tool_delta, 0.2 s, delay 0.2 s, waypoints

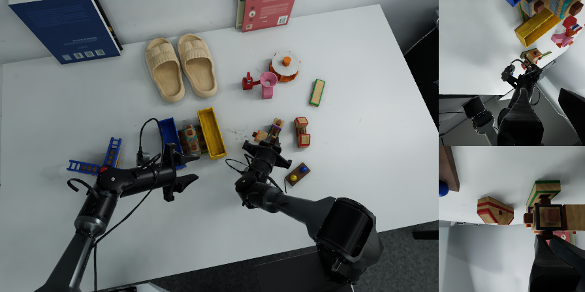R 161 849 279, 36 50 79, -91 -2 42, 13. L -64 750 173, 73 60 33, 8 -55 83, 47. Camera 930, 0 96 29, 100 0 0

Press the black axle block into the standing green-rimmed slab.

R502500501500500500487 L500500500500500501501
